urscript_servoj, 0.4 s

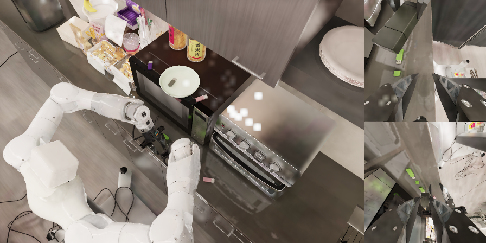R joints 36 -42 -44 -100 -101 -30 -34, 462 -102 135, 19 50 -85, -94 34 -1, 18. L joints 2 -59 8 -88 -52 41 -43, 441 -39 47, 2 -49 -87, -100 -3 0, 32. Camera 123 -486 1242, 37 35 -86, 69 -72 0
servoj([0.6350, -0.7299, -0.7701, -1.7414, -1.7570, -0.5272, -0.6005]) # right
rq_move(194) # right
servoj([0.0352, -1.0216, 0.1392, -1.5372, -0.8989, 0.7197, -0.7509]) # left
rq_move(147) # left

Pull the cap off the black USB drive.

servoj([0.5132, -0.7537, -0.8409, -1.6339, -1.9536, -0.2616, -0.7583]) # right
rq_move(255) # right
servoj([0.0302, -1.0546, 0.1580, -1.5193, -0.9353, 0.7177, -0.7176]) # left
rq_move(144) # left
